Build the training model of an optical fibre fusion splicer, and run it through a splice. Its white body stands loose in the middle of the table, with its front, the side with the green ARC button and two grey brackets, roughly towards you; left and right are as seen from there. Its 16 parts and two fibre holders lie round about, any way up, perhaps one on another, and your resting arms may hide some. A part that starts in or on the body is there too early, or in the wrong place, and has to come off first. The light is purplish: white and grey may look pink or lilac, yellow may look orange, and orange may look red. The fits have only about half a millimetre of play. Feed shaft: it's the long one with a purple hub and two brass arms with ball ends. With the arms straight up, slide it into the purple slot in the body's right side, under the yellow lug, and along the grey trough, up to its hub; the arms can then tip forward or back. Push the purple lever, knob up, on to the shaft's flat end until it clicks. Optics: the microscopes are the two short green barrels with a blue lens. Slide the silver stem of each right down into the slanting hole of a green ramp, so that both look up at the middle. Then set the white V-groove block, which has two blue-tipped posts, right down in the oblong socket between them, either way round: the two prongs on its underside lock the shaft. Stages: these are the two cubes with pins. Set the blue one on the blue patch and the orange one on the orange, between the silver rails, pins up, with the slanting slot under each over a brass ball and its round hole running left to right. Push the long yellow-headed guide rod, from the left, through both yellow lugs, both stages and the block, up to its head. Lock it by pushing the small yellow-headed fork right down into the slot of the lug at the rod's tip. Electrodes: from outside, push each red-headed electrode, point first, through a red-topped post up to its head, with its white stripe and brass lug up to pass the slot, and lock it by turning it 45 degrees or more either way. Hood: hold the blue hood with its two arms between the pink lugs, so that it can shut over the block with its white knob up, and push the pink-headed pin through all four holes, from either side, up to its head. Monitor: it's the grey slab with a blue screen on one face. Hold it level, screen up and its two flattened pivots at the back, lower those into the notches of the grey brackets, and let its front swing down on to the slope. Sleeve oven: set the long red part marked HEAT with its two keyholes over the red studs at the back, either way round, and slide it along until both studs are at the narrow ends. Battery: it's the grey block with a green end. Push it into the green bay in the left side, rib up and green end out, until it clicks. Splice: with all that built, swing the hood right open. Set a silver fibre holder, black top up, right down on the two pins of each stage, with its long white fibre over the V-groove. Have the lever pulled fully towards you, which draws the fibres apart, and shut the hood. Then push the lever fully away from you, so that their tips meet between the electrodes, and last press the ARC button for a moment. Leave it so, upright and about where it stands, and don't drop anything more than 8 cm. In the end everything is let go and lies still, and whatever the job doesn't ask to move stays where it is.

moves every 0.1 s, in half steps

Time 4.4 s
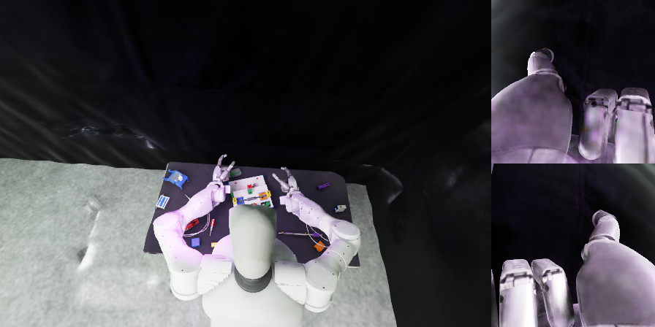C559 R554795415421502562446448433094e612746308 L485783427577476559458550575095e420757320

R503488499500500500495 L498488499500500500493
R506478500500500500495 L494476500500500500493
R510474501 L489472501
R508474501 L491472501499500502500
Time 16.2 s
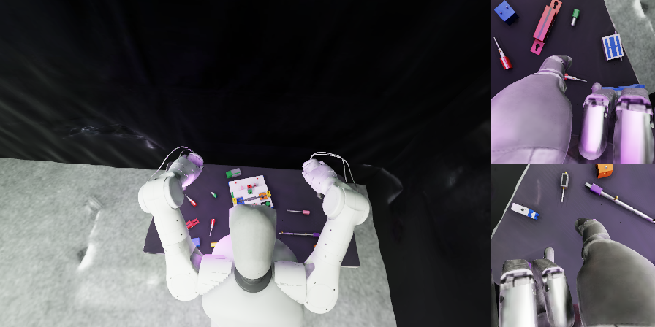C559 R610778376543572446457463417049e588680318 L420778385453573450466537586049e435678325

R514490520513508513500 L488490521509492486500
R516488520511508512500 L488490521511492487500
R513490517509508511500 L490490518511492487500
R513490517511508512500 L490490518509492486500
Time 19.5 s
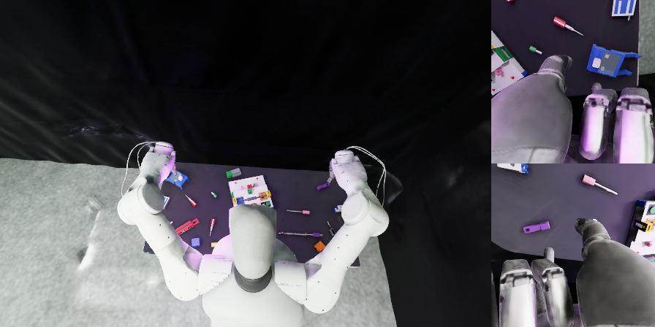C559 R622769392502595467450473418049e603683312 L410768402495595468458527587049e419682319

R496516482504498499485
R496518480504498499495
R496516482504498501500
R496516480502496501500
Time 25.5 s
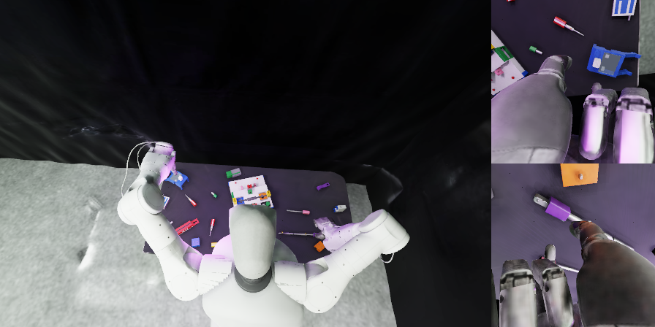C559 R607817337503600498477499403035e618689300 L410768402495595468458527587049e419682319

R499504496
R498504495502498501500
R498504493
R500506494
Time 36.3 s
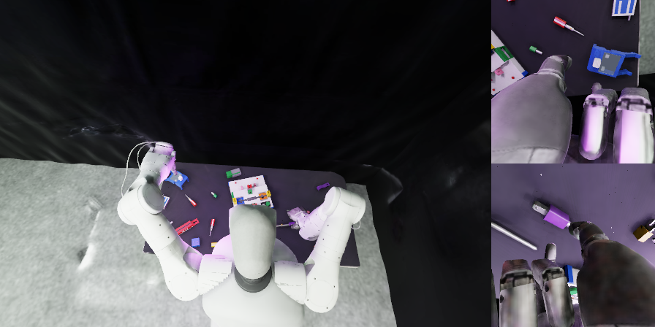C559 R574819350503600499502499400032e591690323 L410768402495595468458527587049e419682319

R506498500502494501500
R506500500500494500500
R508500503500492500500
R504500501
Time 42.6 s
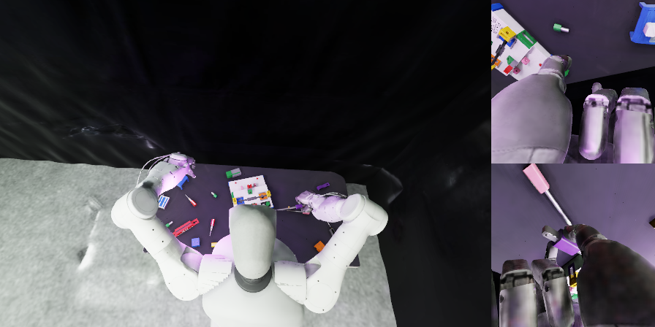C559 R586807369501600499517499401018e603686313 L436773403505599489475512596049e414682316

R509492522 L525506502508506496500
R507492522 L525506502508506496500
R509492522 L527506501506504496500
R509492522499498502500 L527506501505504498500
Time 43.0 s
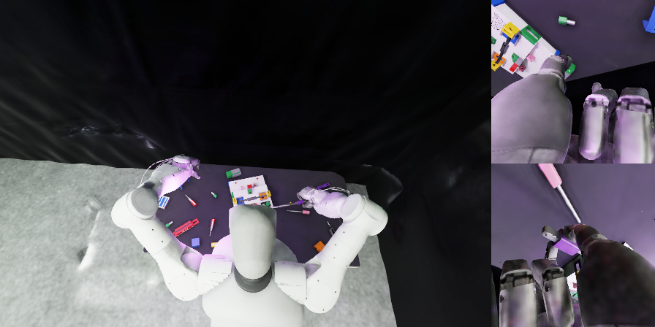C559 R588805374500600498518498402018e604686313 L441775404508599494479508597049e414683316

R507494517 L521504501505504498500
R507496517 L521504501505504498500
R507496522 L525506502506504496500
R509496522 L527506503506504496500e491512501
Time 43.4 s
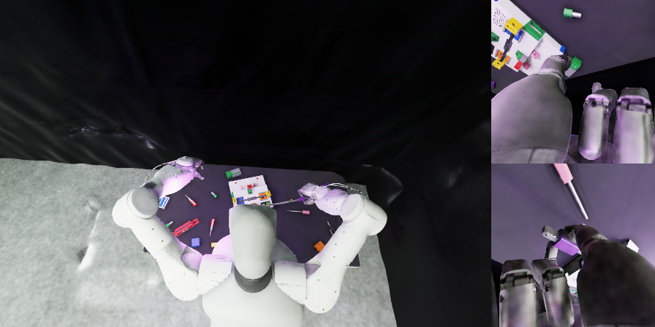C559 R590804378500600498518498402018e604687314 L446776404510599497482505598049e414684317

R509496522499498502500 L525506502506506496500
R509498524 L525506500506506496500
R509498522 L527506501508504496500
R509498522497500501500 L527506503508504496500
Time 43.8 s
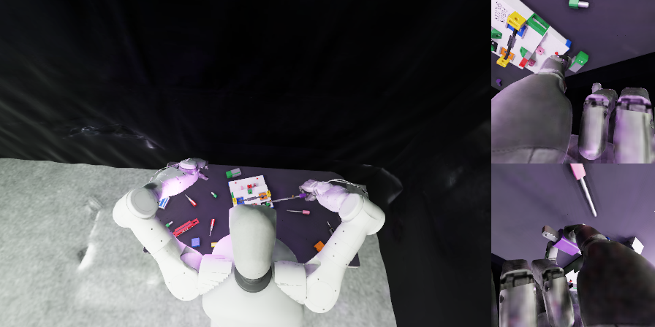C559 R592803383499600498519498402018e604690315 L452777404513599501486500599049e413686317

R506498519 L521506501505504498500
R507500517499498502500 L521506501505504498500
R509504522 L525506502505504498500
R509506522 L527506501506506496500
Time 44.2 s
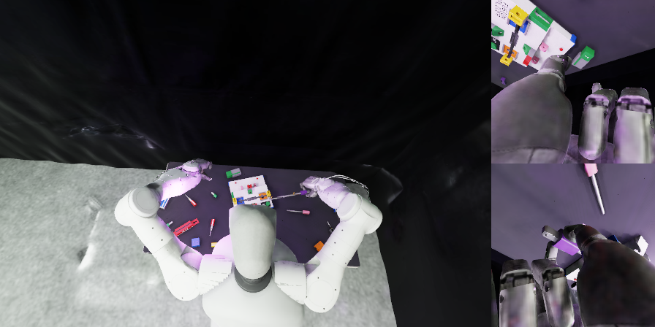C559 R595803389498600497520498402018e604693317 L457778404516599506489496599049e414687319

R507504522497498501500 L527506501506506496500
R509504522 L527506501506504496500
R509504522 L527506501508504496500
R507506522 L525506500507506498500
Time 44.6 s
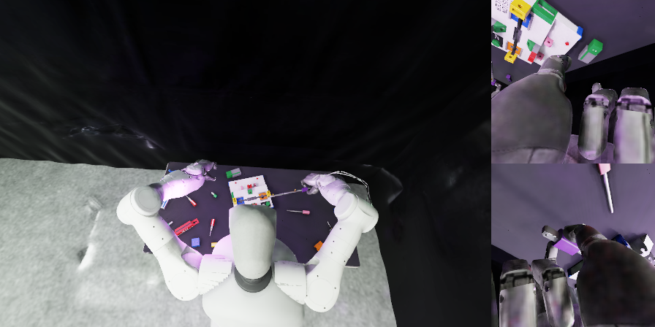C559 R597803393498600496520497402018e603697319 L463779405519598509492492599049e414688320

R506504519499498502500 L521504501505504498500
R507508517 L523504501505504498500
R508512520 L525506502506504496500
R506512519 L527506501506504496500
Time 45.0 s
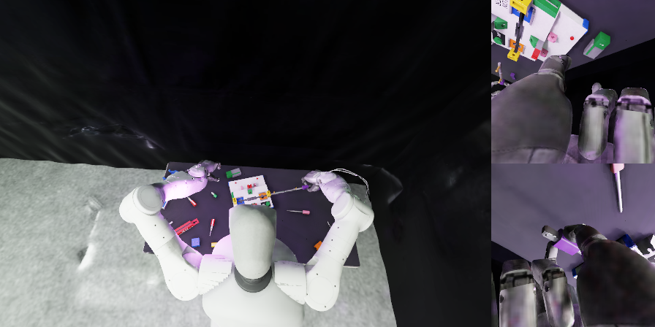C559 R599805398497600496521497402018e603701321 L468780405522597513495488599049e415689322

R506512521499498502500 L527506501505506498500
R507514522 L527506501506506496500
R508514520 L527506501506506496500
R506512519497500501500 L527508501508506496500
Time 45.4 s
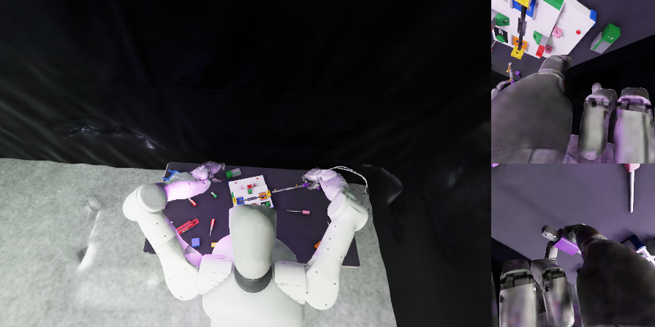C559 R601807403497600496522497402018e601708323 L473782405526595516499484599049e417691324

R505512516e503534503 L523506501505504498500
R502508507e510522497 L521506501505504498500
L525504502506504496500
L527506501506504496500
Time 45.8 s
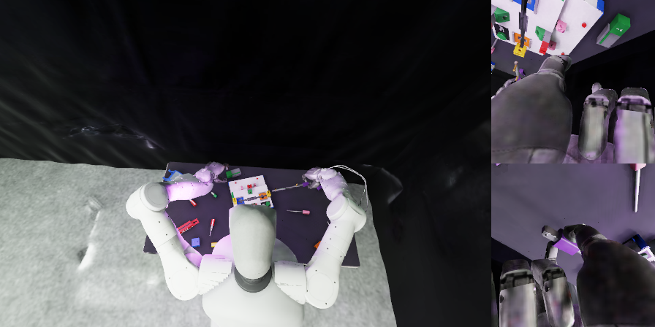C559 R601808405496600495522496403018e602712323 L479783405529594520502479598049e419693326

L527506501508504496500
L527506501505504498500
L527506501505506498500
L527506503508506496500
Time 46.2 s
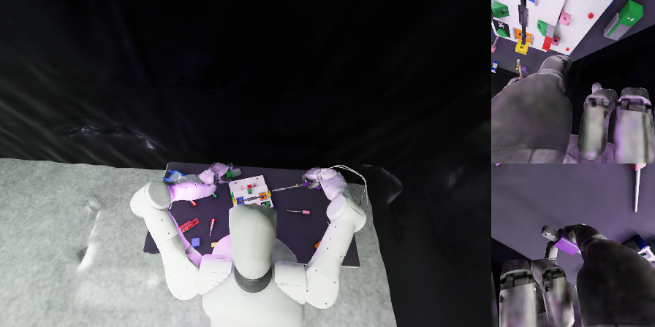C559 R601808405496600495522496403018e602712323 L484784406532592522504475597049e421695328

L521506501506504496500
L521506501505504498500
Re510506495 L527506501505504498500
Re511506493 L529506501506504496500
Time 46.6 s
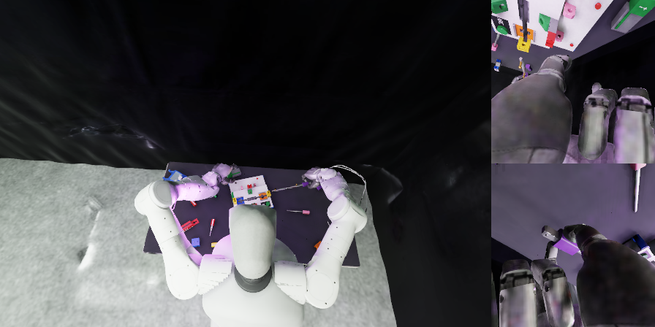C559 R601808405496600495522496403018e603713323 L490785406535590525507471595049e423697331

L527506501506506496500
L527506501506506496500
L527506501508506496500
L527506501508504496500
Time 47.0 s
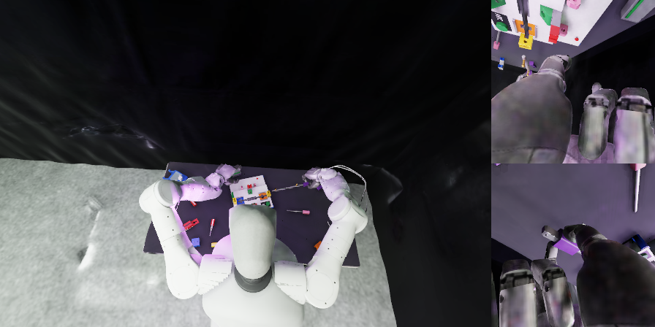C559 R601809405496600495522496403018e603713322 L496787406540587529510465593049e426700333

L521506501505504498500
L521506501505504498500
L527504501506504496500
L530506500506506496500
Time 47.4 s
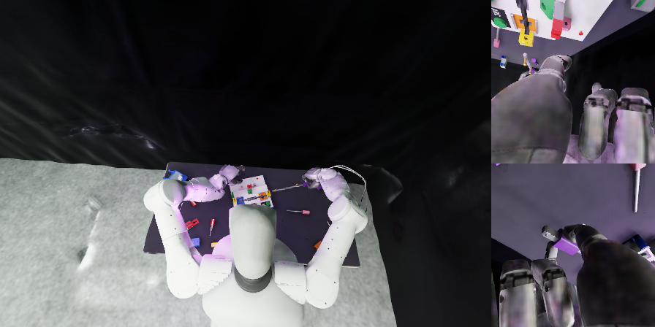C559 R601809405496600495522496403018e604713322 L501788407543585531511461591049e429702335

L527506501506506496500
Re511506493 L527506501506504496500
Re511506493 L527506501506504496500
L527506501507506498500e504524508
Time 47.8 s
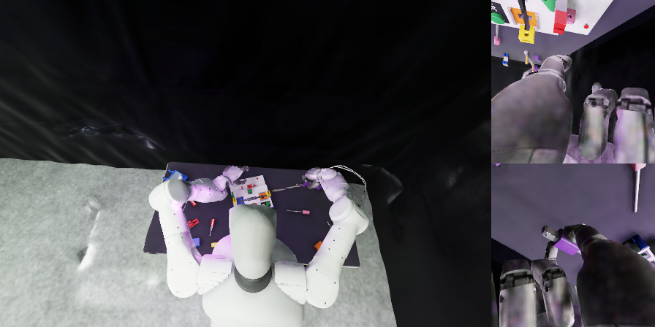C559 R601809404496600495522496403018e605714322 L507789407547582533514456589049e432706337

L523506500505506498500e499524504
L521506501503504497500
L525506500506504496500
L528506499508504496500
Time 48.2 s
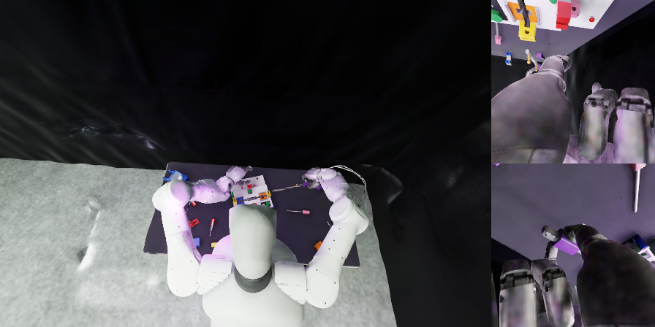C559 R601809405496600495522496403018e605714322 L512790407550579535515452586049e433710339

L527506501508504496500
L529506501506506496500e502530505
L527508501506506496500e499534504
L523508501506504496500
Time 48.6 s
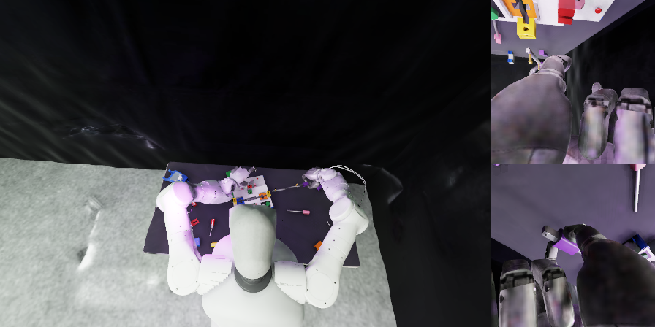C559 R601809405496600495522496403018e605714321 L518791407554576537517447583049e435716340

L521504501505504498500
L521504501503504497500
Re508506494 L521504501503504497500e500526500
Re511506493 L520504498505504498500e496528499
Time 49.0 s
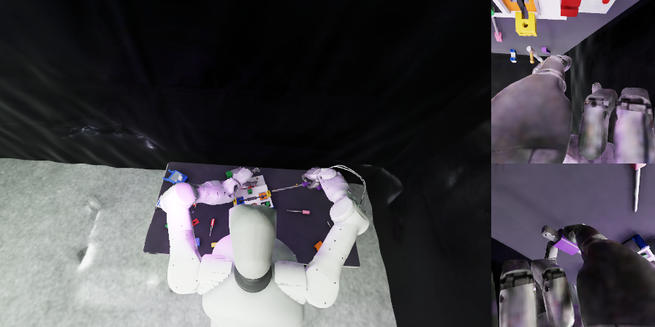C559 R601808405496600495522496403018e605714321 L523792407557574537519445581049e437719340

L513506500
L513504500503502499500
L515502501503502497500
L513502500e496524499
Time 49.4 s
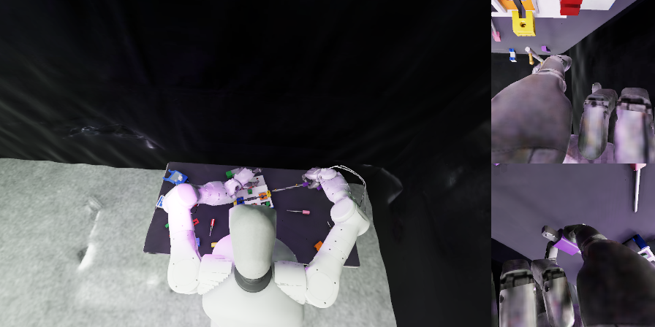C559 R601809405496600495522496403018e606715321 L526793408558572538519442579049e438723341

L513502500503502499500e491526497
L508504503
L507504498503502499500
L509502499
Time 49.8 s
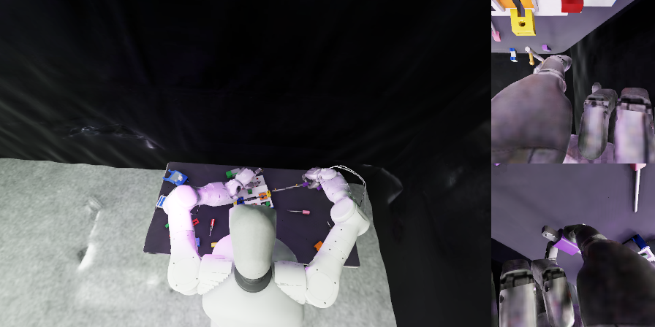C559 R601809405496600495522496403018e606715321 L527793408559570539519441578049e437726340

L508502501
L509500499503502499500e493520496
L509500499e491524495
L504504501
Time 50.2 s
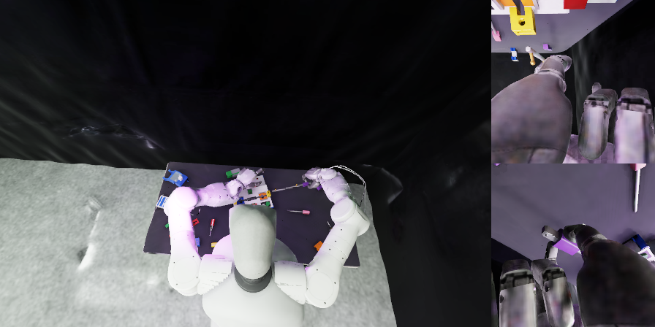C559 R601809405496600495522496403018e606715321 L529794407560570539519440577049e437729340

L506502502501502498500
L508502501
Re508506494 L509502499503502499500
Re508506494 L509500499e497518497
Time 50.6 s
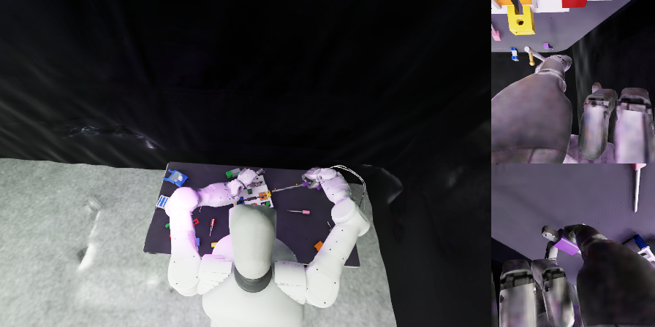C559 R601809405496600495522496403018e607715320 L531794408562568539520438576049e438731340

L508502501e496522494
hold
hold
hold
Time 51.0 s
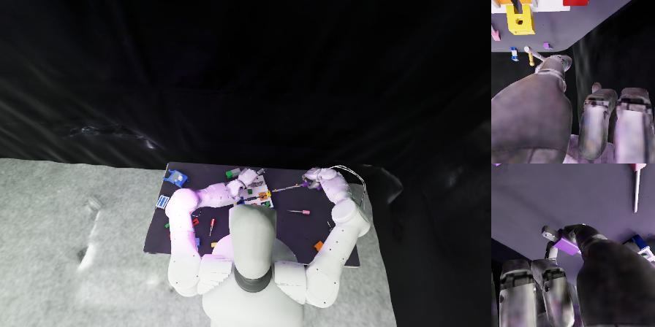C559 R601809405496600495522496403018e607715320 L531794408562568539520438576049e437733339

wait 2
R503498499509502499500
R503496499516504497500
R504494501510502497500
hold
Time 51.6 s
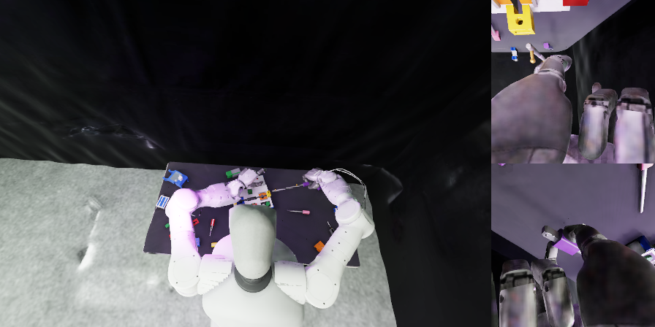C559 R601808404498600502520502402018e609713318 L531794408561568539520438576049e437733339

hold
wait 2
R498512499
R498524499
R498526499
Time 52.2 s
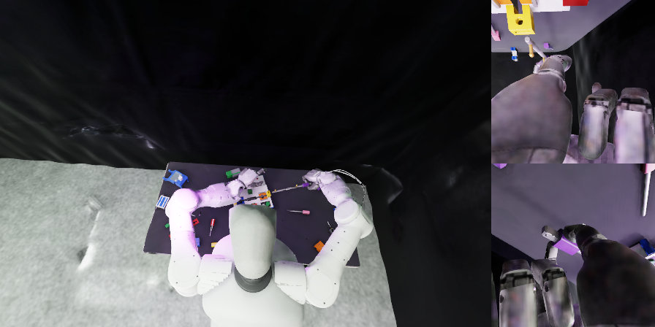C559 R602811404498600502520502402018e609715319 L531794408561568539520438576049e437733339

R498524499
R498522499
R498514499
R496512499
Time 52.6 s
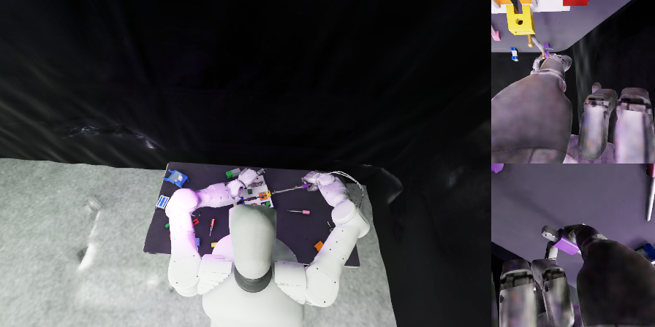C559 R602815404498600502520502402018e608718320 L531794408561568539520438576049e437733339

R496514499
R498516499
R498514499
R496512499
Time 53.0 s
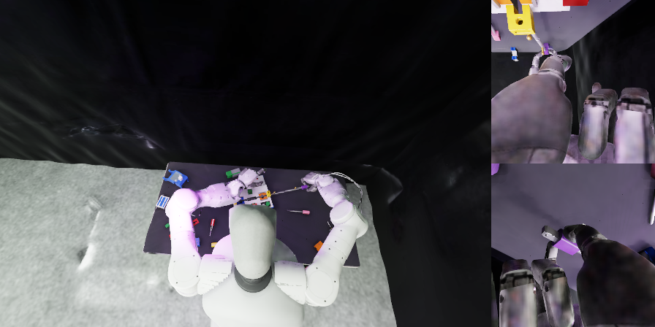C559 R601818404498600502520502402018e607720320 L531794408561568539520438576049e437733339

R497510501
R498510499
R498510499
R498508499
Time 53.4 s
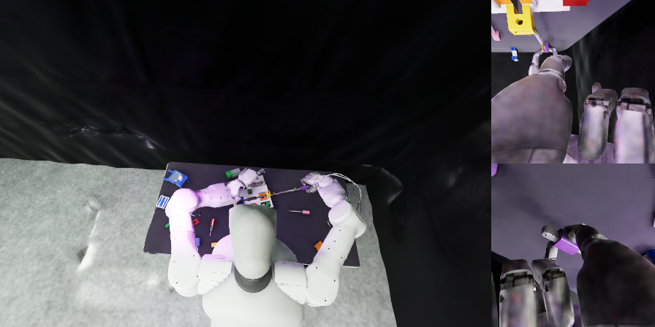C559 R601820404499600502520502402018e606722320 L531794408561568539520438576049e437733339

R496508499501500503500
R498508499
R500508500
R498504499
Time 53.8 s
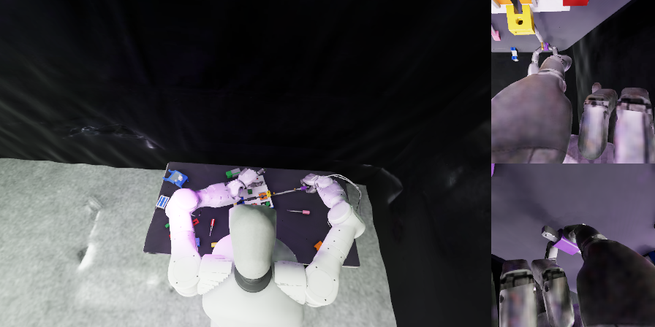C559 R601821404498600503520503402018e606723321 L531794408561568539520438576049e437733339

R496504499
R496504501
R494506500
R494506500
